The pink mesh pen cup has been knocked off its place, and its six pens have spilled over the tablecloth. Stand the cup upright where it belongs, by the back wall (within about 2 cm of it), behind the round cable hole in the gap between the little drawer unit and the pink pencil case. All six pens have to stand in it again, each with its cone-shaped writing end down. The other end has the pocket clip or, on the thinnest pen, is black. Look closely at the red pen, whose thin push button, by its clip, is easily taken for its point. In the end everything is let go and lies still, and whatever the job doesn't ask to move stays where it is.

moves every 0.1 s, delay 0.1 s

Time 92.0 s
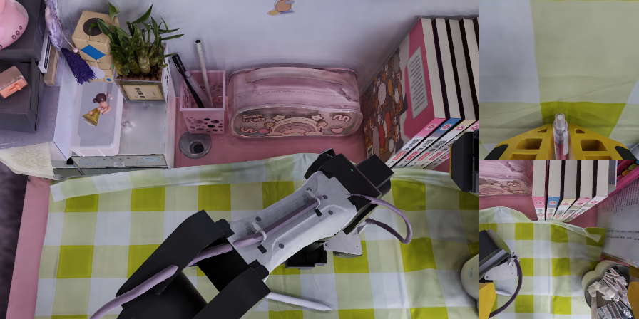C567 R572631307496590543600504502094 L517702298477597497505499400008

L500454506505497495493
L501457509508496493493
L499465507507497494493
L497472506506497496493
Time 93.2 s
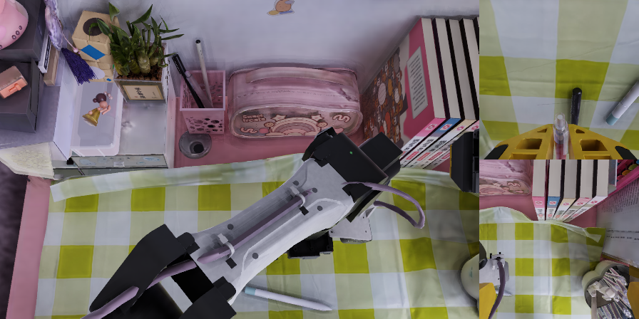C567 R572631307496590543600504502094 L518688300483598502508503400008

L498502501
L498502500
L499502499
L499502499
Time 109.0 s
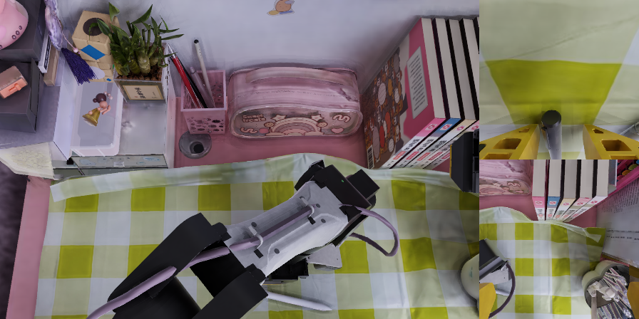C567 R572631307496590543600504502094 L509704294467594495508498400029

L491513501499498503500
L496507502500499501500
L502501503501500499500
L502501503501500499470
L501502503501499499471
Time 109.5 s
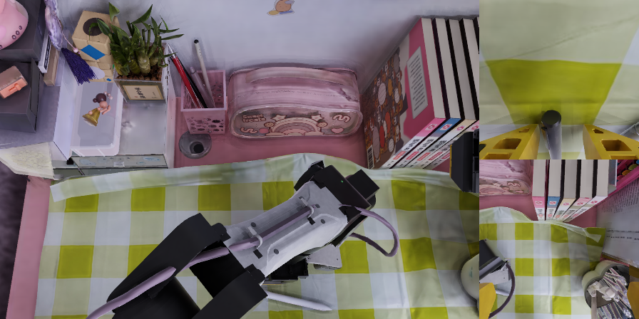C567 R572631307496590543600504502094 L509704294468595496507499400020

L500501501500499499491
L500501500500499500491
L500501500500499500491
L500491500
L500481500
L501465503501499498491
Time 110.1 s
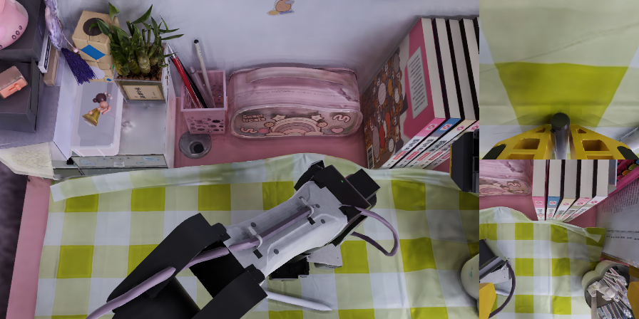C567 R572631307496590543600504502094 L509704294467594496507499400010

L504451507503498496491
L507450513507497493491
L506454516510495491491
L503467513508496493491
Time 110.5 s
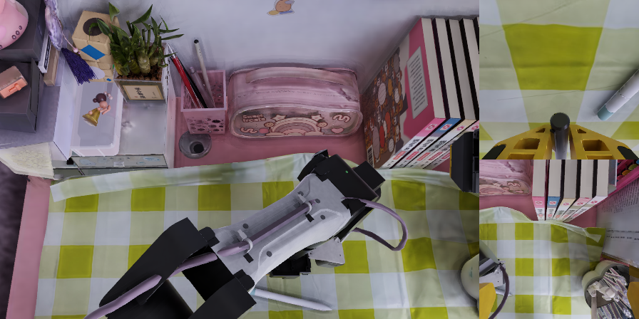C567 R572631307496590543600504502094 L508696294467594495508498400010

L501476510506496496491
L501481508505497497491
L501482507505498497491
L502482507505498497491
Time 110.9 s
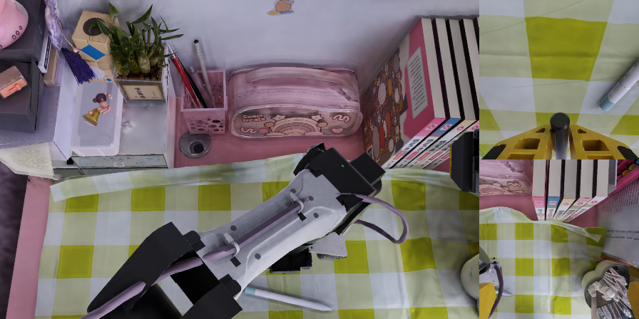C567 R572631307496590543600504502094 L508693295469595497510500400010

L501482507504498497491
L502484507504498497491
L501489505503499498491
L500496502
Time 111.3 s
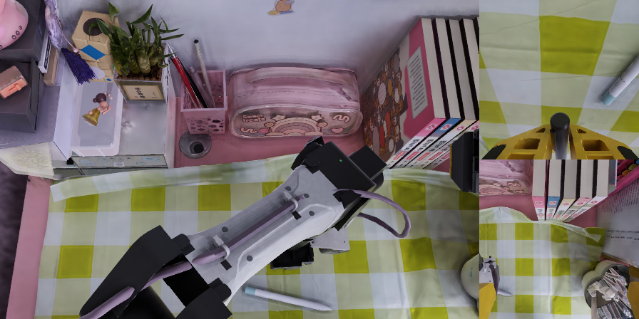C567 R572631307496590543600504502094 L509689296472596499511502401010

hold
hold
hold
hold
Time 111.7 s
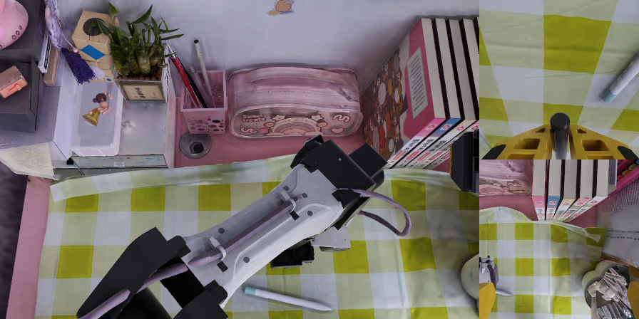C567 R572631307496590543600504502094 L509688297472596500512503401010

hold
L495492506505497498491
L489484511509494496491
L487476516514490492491
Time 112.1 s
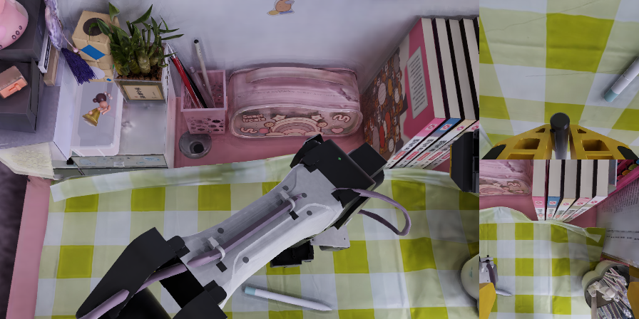C567 R572631307496590543600504502094 L509687298473596501513505401010

L487474517517488490491
L488477516516486490491
L487480516515486491491
L487482517515485490491
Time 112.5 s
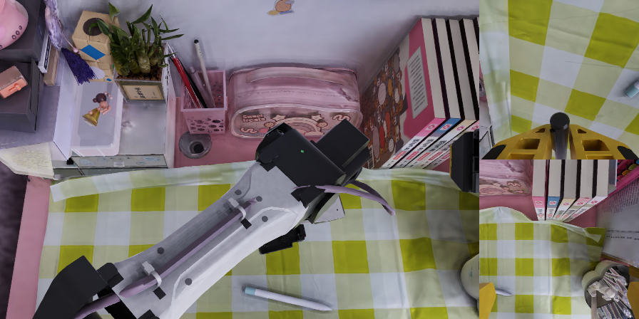C567 R572631307496590543600504502094 L506676305485597517526521406010

L487483517515485490491
L487483517514484490491
L487484518514484490491
L487485519514484489491
